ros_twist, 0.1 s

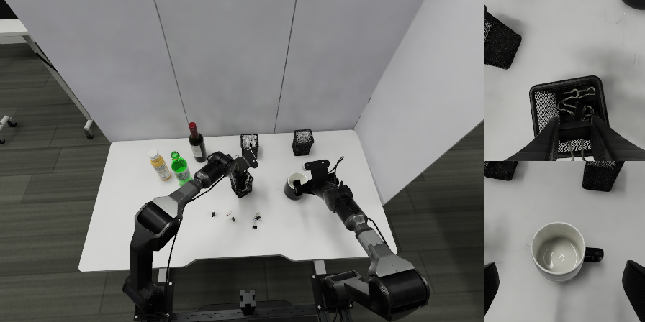R 334 -248 200, 64 12 -75, 18 -98 -1, 99. L 395 -8 148, 31 -25 -92, -90 -40 -19, 24. Camera -95 -14 1040, 53 0 -85, -3 -100 -2

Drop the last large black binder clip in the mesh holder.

right_twist: {linear: {x: 0.000, y: 0.000, z: 0.000}, angular: {x: 0.00, y: 0.00, z: 0.00}}
right_gripper: {position: 0.099}
left_twist: {linear: {x: 0.006, y: -0.004, z: -0.038}, angular: {x: 0.02, y: 0.00, z: 0.00}}
left_gripper: {position: 0.037}
